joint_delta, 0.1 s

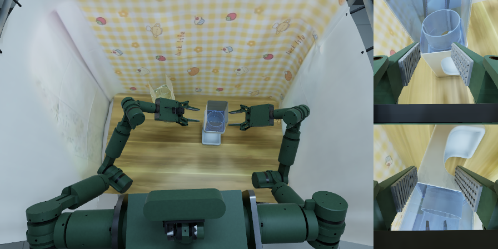R joints 131 -98 94 94 35 -113 -69, 470 -238 191, 23 65 -72, -97 8 -23, 53. L joints -117 -111 124 -95 -32 87 51, 468 -59 255, 10 -78 -62, -97 6 -24, 44. Camera 30 -4 1302, 35 -1 -94, -3 -100 0

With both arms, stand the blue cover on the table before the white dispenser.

R503497498525502486512494 L500500500500500500500501
